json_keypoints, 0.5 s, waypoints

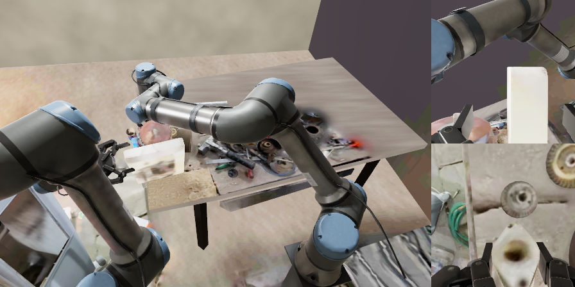R 656 134 106, -5 6 -100, 1 -100 -6, 45. L 401 210 260, -2 -98 19, -93 -5 -37, 87. Camera -256 90 953, 67 -17 -72, -25 -97 0
{"right": {"points": [661.8, 127.2, 225.7, 656.0, 166.9, 108.0, 656.3, 101.7, 104.1]}, "left": {"points": [403.7, 327.6, 237.0, 350.8, 207.2, 240.5, 450.6, 212.5, 280.0]}}

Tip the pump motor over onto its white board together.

{"right": {"points": [675.3, 126.5, 221.9, 669.3, 145.5, 102.9, 669.4, 120.4, 101.5]}, "left": {"points": [416.2, 328.8, 236.7, 363.3, 208.5, 240.3, 463.1, 213.8, 279.8]}}
